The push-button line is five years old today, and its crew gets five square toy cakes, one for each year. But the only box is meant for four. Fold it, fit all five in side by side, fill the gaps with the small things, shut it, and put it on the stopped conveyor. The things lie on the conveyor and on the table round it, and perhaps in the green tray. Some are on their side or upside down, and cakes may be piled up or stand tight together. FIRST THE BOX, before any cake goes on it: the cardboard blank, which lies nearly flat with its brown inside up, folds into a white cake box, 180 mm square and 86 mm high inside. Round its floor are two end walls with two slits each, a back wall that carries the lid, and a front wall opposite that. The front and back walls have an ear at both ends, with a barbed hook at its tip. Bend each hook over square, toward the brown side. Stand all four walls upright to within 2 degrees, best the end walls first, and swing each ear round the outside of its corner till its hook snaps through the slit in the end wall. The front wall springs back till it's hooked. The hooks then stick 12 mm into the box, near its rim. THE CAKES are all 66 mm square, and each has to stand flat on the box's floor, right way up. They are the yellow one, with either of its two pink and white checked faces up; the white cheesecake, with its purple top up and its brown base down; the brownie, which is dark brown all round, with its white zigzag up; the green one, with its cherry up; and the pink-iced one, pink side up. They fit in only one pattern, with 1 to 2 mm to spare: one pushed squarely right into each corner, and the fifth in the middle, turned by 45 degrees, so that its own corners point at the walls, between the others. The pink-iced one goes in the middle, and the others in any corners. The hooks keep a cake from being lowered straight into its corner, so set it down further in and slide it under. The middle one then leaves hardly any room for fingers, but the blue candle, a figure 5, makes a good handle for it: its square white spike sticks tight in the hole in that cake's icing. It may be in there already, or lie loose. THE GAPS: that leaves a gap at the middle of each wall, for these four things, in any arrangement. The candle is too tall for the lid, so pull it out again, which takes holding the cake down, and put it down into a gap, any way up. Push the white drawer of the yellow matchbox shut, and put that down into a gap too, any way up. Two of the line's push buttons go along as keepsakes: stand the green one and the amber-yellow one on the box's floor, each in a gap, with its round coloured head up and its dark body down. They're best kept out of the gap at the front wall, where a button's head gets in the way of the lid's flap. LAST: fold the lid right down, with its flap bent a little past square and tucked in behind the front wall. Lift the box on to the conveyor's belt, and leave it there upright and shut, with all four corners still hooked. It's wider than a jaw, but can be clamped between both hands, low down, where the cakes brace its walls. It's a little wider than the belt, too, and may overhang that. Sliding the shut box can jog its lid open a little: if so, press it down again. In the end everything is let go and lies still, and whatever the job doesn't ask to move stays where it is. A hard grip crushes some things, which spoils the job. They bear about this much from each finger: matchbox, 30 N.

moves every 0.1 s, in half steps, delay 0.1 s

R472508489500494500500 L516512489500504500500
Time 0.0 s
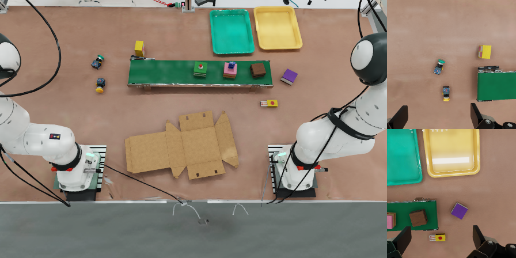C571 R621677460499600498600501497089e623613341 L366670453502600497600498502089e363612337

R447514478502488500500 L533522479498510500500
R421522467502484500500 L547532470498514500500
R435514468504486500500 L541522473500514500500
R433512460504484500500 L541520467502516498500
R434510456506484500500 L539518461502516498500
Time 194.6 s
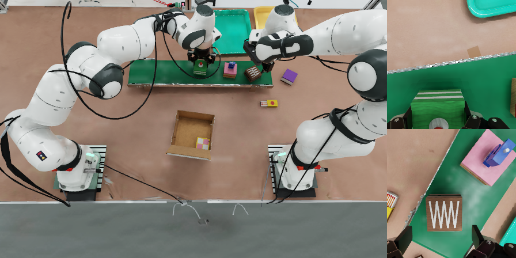C571 R578745423500600499449500586086e616611334 L508752430500600501599500488067e416656357

L480450397
L472474383
L475488409
L473492409
L471490409
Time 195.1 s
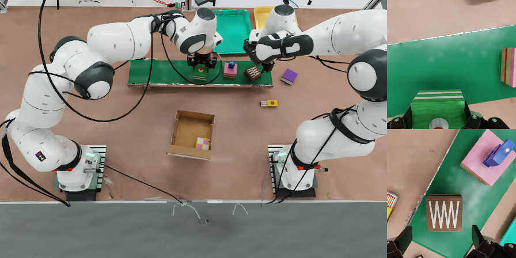C571 R578745423500600499449500586086e616611334 L507748415499600500599501487067e413644351

L472490399
L475486417
L475484413
L475484411
L473486401
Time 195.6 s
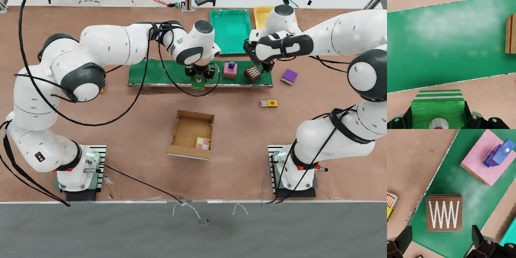C571 R578745423500600499449500586086e616611334 L504749401499600499599501487067e410636345

L477486421
L475484417
L473484413
L473486403
L477486421
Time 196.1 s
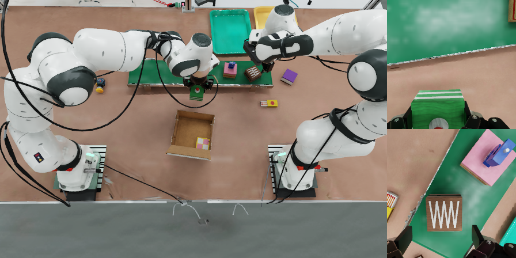C571 R578745423500600499449500586086e616611334 L502750386498600499599501487067e408630340

L475484419
L473486415
L471486405
L475486425
L475484423
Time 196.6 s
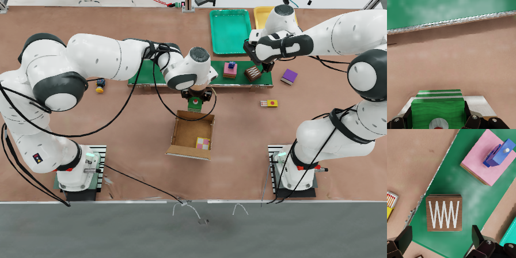C571 R578745423500600499449500586086e616611334 L500751371498600499599502487067e405626334

L475484419
L473486407
L477486427
L475484423
L475484421
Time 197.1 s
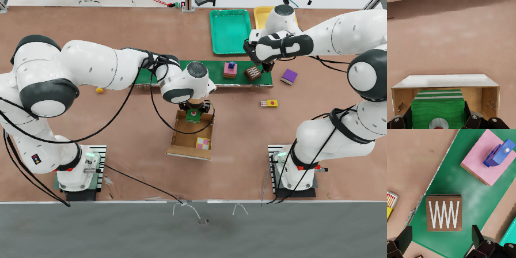C571 R578745423500600499449500586086e616611334 L498752358498600499599502487067e403622329

L473486411
L476486429
L476498437
L476510447
L479510463
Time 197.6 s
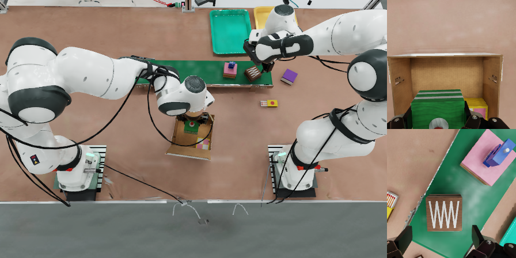C571 R578745423500600499449500586086e616611334 L496753345498600499599502487067e402620325

L483520475
L488524488
L492526494
L496522496
L500522496
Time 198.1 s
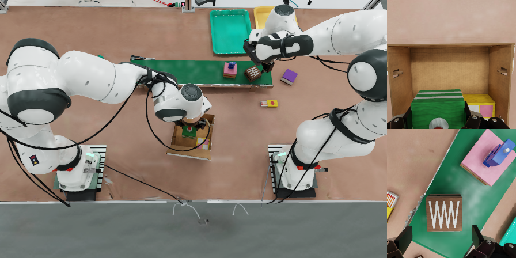C571 R578745423500600499449500586086e616611334 L494758342498600500599501487067e402621325

L502522498
L502522498
L502522500
L502522500
L500522500
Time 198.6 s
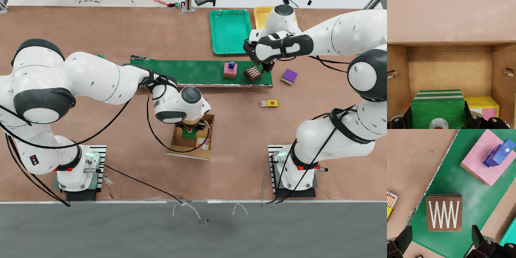C571 R578745423500600499449500586086e616611334 L494762342499600499599501487067e404622326

L502518500
L502512500
L502506500
hold
hold
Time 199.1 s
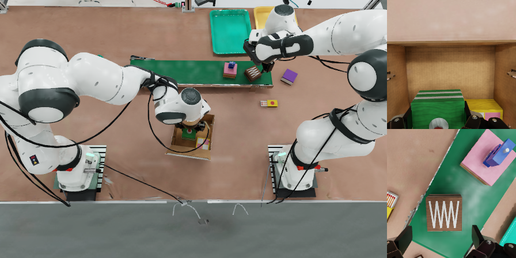C571 R578745423500600499449500586086e616611334 L494764342499600499599501487067e405623327

hold
hold
L496500498
L496498498
L498496500
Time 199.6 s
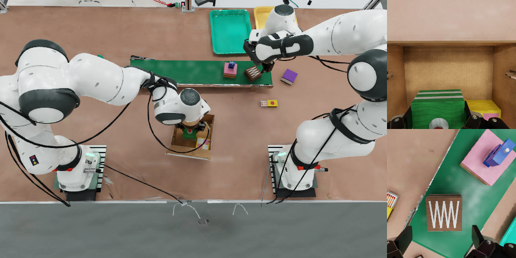C571 R578745423500600499449500586086e616611334 L494765342500600500599500488067e405623326

L498496500
L498496502
L498496500
L498496500
R500512498 L498498502
R500524498 L496500504
R500534498 L496500504
R500546500 L496498502
R498554502 L498506500
R496560504 L498514500
R494562504 L498520500
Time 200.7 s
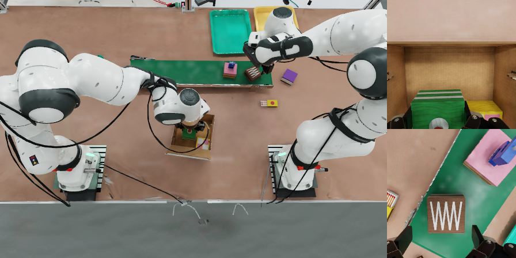C571 R579749423501600499449501586086e617611337 L494765342500600500599500488067e406623326

R494562504 L500526500
R496560504 L502532500
R496558504 L504536500
R496546504 L506532498
R496536502 L508534498
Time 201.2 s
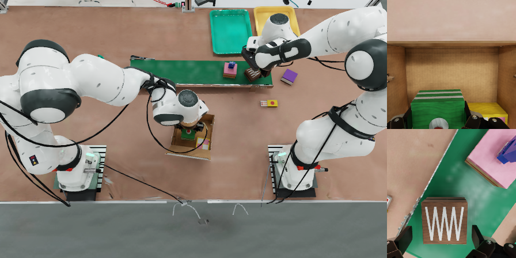C571 R579757423501600499449502586086e618613342 L493768342500600500599500488067e406624327

R494526502 L508536498
R494520504 L508530498
R494518504 L510532500
R494518504 L510532500
R494516500 L510530500
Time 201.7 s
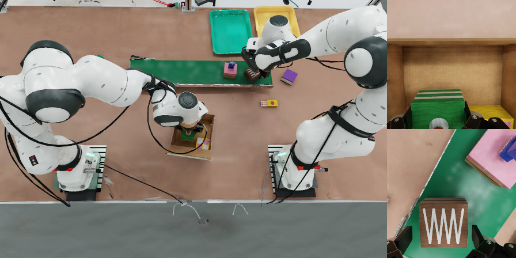C571 R579758423500600499449501586086e618614344 L493771342500600500599500488067e408625327

R496514498 L510532500
R496508498 L512534500
L512532500
L512528500
R500496500 L512522500
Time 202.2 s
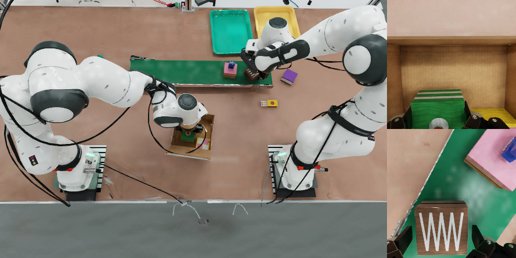C571 R578760423500600499449501586086e618615346 L492774342500600500599500488067e409626328

R502496500 L512518500
R502496500 L512516502
R502496500 L512516502
R502496500 L512514502
R502496500 L512512500
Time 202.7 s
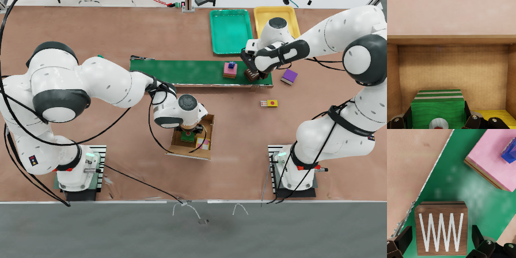C571 R578760423500600499449501586086e618615346 L493775342500600500599500488067e410627329

R502496500 L508508500
R502496500 L504502500
R502496500
R502496500
R502496500
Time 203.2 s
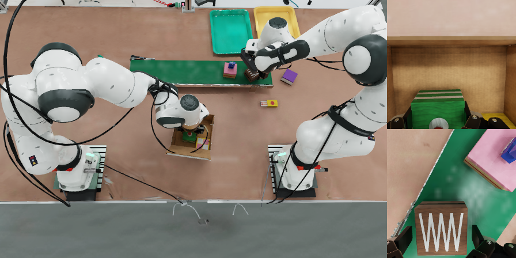C571 R578760423500600499449500586086e618615346 L494776342500600500599500488067e412629329

hold
hold
hold
hold
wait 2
L498498500500502502514
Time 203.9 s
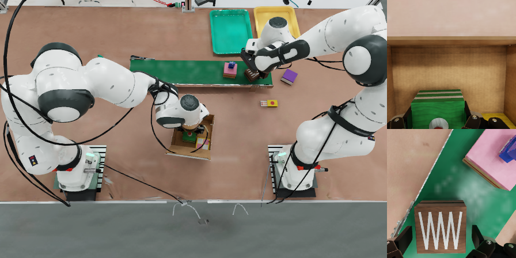C571 R578760423500600500449500586086e618615346 L494776342500600500599500488067e412629329

L498498500500502502508
L498498500500502502508
hold
hold
hold
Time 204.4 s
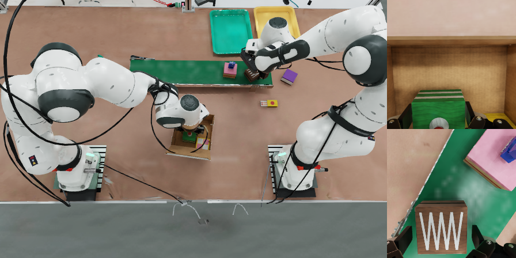C571 R578760423500600499449500586086e618615346 L494776342500600500599500488075e412629329

hold
hold
hold
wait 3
L498470498
L498442498
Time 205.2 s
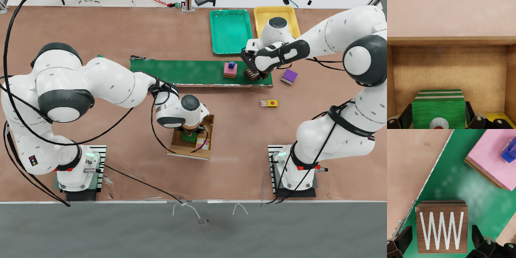C571 R578760423500600499449500586086e618615346 L494776342499600500599501488075e411628329

L498414498
L498396498
L494418496
L492448494
L488478492494498498500
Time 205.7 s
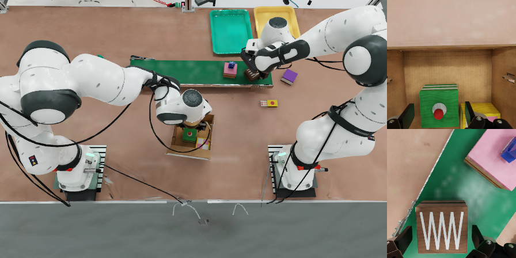C571 R578760423500600499449500586086e618615346 L496762344499600503599502486075e406623326

L486498490492498498500
L492504492492512500494
L502502494492528498494
L512500500492538498489
L520500503494544498494
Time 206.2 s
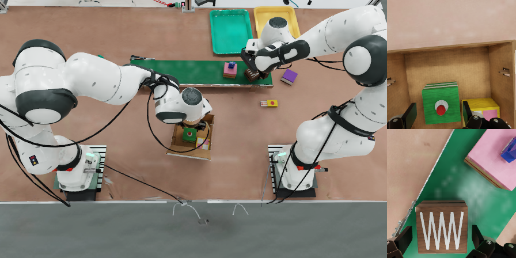C571 R578760423500600499449500586086e618615346 L495761343499600502597502475069e404622326

L526500503494546500489
L530502505496548500494
L534506507496548500488
L536510509496548500494
L538514511498548500488
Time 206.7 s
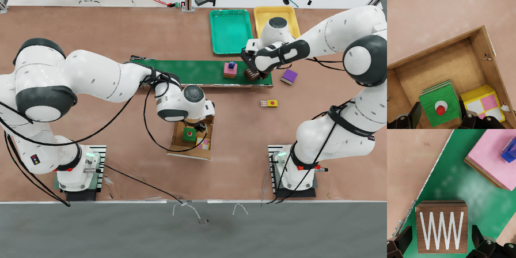C571 R578760423500600499449500586086e618615346 L497760344500600501584501446052e405623328

L538514513498550500494
L537514515498550500488
L537514515498550500494
L532514513498534500494
L524514509500520500500
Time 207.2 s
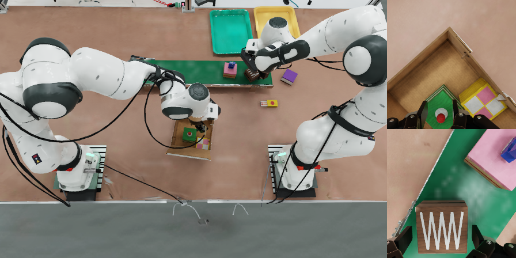C571 R578760423500600499449500586086e618615346 L502760346500600500564500423039e406625330

L518514507500510500500
L514512504
L514524504
L514538504
L512536504
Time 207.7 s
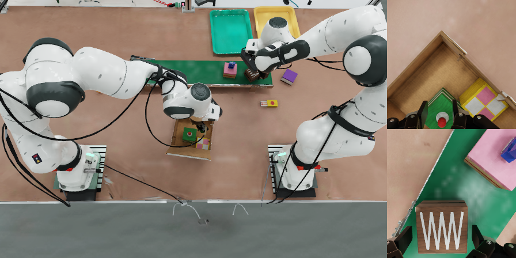C571 R578760423500600499449500586086e618615346 L502761346499600501561501421039e408626331

L514540502
L516538505
L516536505
L516528507
L516526507
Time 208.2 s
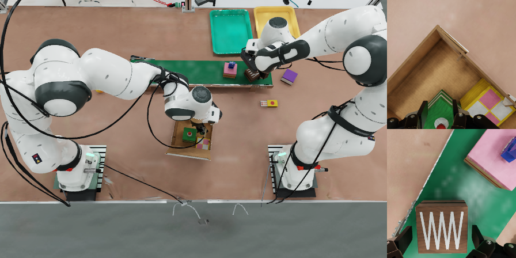C571 R578760423500600499449500586086e618615346 L502767346498600499560501420039e410629333

L516526509
L514528508
L514530510
L514528508502496496500
L514522508502496496500
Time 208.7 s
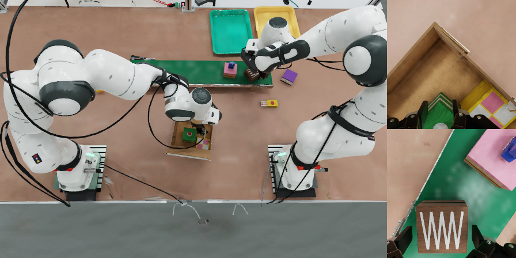C571 R578760423500600499449500586086e618615346 L502770346498600499559501420039e411630334

L514516508502496496500
L516512507502496496500
L514510506502496496500
L514510506502496496500
L512510506502496496500
